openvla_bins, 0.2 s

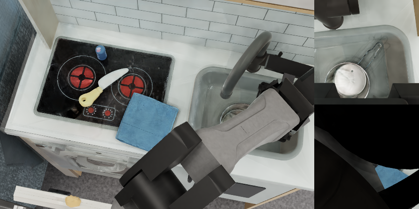R 221 57 867, 11 1 99, 95 30 -11, 27. Camera 905, 0 -33 -95

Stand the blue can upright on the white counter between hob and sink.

114 135 111 133 128 125 91
